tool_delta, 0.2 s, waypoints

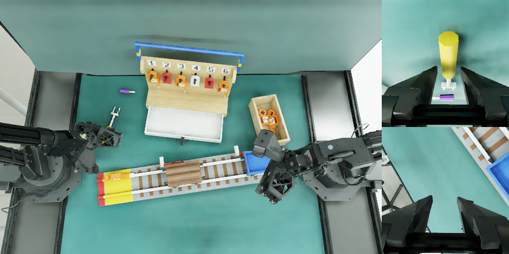R 204 833 123, -43 88 -18, 48 40 78, 32. L -281 1019 342, 13 88 46, -96 -1 27, 31. Camera 1035, 1 94 33, 100 -1 0

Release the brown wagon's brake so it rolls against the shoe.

R499500500500500500501 L500500491500500500502
